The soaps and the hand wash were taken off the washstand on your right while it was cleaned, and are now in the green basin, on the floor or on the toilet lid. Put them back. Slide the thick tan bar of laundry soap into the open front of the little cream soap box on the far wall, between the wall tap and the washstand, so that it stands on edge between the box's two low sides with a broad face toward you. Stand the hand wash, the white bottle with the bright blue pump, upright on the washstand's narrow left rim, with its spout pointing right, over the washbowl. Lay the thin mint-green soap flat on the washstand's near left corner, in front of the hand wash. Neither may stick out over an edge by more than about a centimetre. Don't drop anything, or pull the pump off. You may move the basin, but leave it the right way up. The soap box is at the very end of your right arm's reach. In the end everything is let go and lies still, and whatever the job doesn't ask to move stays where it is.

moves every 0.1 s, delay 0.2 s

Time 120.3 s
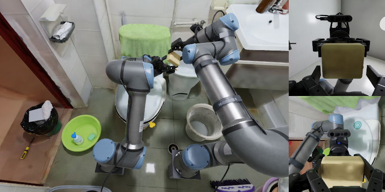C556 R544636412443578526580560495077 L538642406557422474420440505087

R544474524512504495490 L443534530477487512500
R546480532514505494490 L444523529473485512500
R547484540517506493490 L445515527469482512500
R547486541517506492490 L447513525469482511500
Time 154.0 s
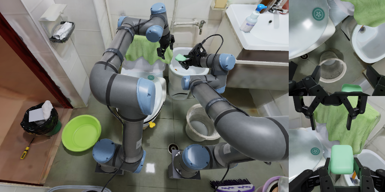C556 R569658432457556571570471566048 L540661445530595505562477575087

R575463506497518506490 L494478499
R575465508497518506490 L496487500
R575467509497518506490 L498493500
R576468510497518506490 L500497500
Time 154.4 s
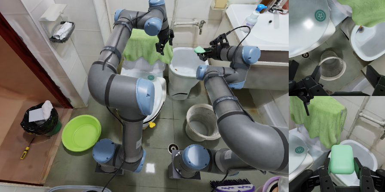C556 R596644435470557577584478549048 L538654444530595505562477575087

R576468510497518506490 L500498499
R577469510497518506490 L501498499
R577470510497518506490
R578473510498519507490
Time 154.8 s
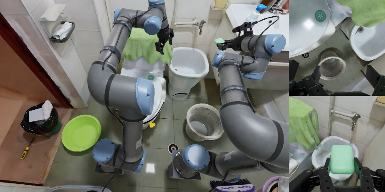C556 R623632440483558580594486530048 L538654444530595505562477575087

R578475510498519507490
R573481509499517507490
R569485509499516506490
R556501506499513505490
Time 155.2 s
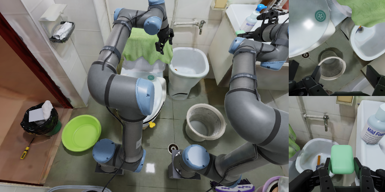C556 R650622444497559581600495508048 L538654444530595505562477575087

R548512505499511504490
R527523503500506502490
R513524502
R500522500
